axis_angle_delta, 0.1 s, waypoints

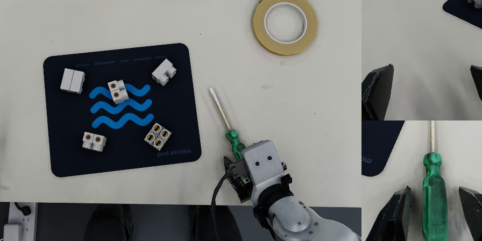R 182 -130 14, 64 29 -71, 40 -91 -1, 51. L 244 323 54, 73 -41 -55, -60 -77 -21, 80. Camera 143 4 728, 14 -4 -99, -1 -100 4

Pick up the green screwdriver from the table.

right position: 0.0 -0.1 0.0; rotation: -0.18 -0.77 -0.61 0.2; gripper: 5.0
